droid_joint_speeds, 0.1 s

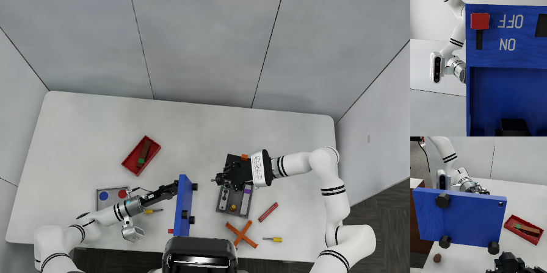R joints 40 89 -89 -75 -84 -91 105, 340 -61 255, -4 78 -63, 99 13 9, 24. L joints -21 -97 158 42 156 -80 -116, 320 63 220, 41 -90 15, 0 -17 -99, 33. Camera 53 -22 1323, 37 2 -93, 6 -100 0

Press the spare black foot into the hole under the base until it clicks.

[-0.36, 0.22, 0.23, -0.03, 0.32, 0.10, -0.05, 0.82, 0.00, 0.00, 0.00, 0.00, 0.00, 0.00, 0.00, 0.68]
